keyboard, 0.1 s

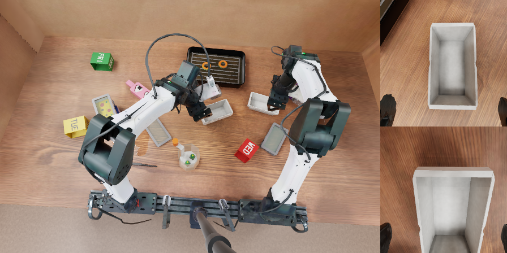R 351 778 428, -1 100 0, -31 0 -95, 92. L 65 727 375, 54 81 21, 36 0 -93, 90. Camera 858, 1 93 37, 100 -1 0

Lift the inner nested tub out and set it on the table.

L> d3 f11 s2 x1
